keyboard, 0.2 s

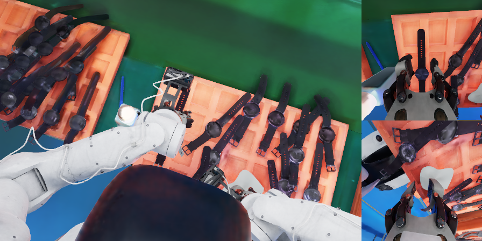R 128 1142 55, -20 96 18, 70 1 72, 31. L -9 1153 290, 15 89 43, 94 0 -34, 43. Camera 1218, 0 97 22, 100 0 0

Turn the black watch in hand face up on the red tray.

L> f3 w2
